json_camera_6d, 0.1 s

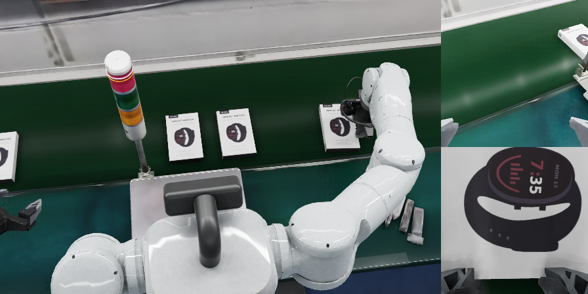R 413 -59 1530, -6 42 91, -4 -91 42, 42. L -450 116 1143, 23 -35 91, 96 25 -15, 79. Camera 1288, 0 -53 -85
{"right": {"position": [0.413, -0.059, 1.530], "rotation": [-0.997, 0.013, -0.074, -0.043, -0.908, 0.417], "gripper": 0.042}, "left": {"position": [-0.450, 0.116, 1.143], "rotation": [0.177, -0.904, -0.389, 0.956, 0.251, -0.149], "gripper": 0.079}}

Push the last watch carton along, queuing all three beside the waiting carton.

{"right": {"position": [0.395, -0.059, 1.530], "rotation": [-0.996, -0.009, -0.092, -0.031, -0.905, 0.425], "gripper": 0.043}, "left": {"position": [-0.450, 0.116, 1.143], "rotation": [0.177, -0.904, -0.389, 0.956, 0.251, -0.149], "gripper": 0.079}}
